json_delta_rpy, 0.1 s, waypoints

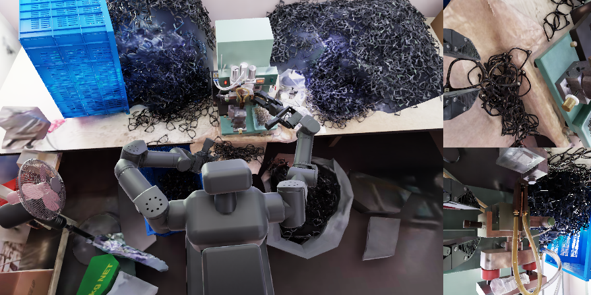R 675 -222 311, 77 63 -9, 7 5 100, 45. L 457 39 44, 53 -37 -76, -58 -82 0, 47. Camera -192 14 1348, 47 -2 -88, -6 -100 -1

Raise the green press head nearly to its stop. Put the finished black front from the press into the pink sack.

{"right": {"position": {"x": -0.2, "y": -0.3, "z": 0.1}, "rotation": {"roll": -0.1, "pitch": 0.1, "yaw": 0.5}}, "left": {"position": {"x": -0.2, "y": 0.2, "z": 0.2}, "grip": 0.80}}
